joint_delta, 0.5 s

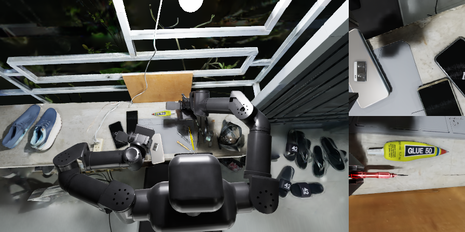R joints -91 -14 130 -84 -70 25 2, 519 0 42, 34 33 -88, 94 -7 34, 11. L joints -62 65 -100 -152 157 -70 77, 261 201 111, 0 1 -100, 94 -34 0, 90. Camera 68 53 1216, 32 -2 -95, -7 -100 0

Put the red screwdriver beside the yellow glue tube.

R542498472529549509514489 L500500500500500500500501
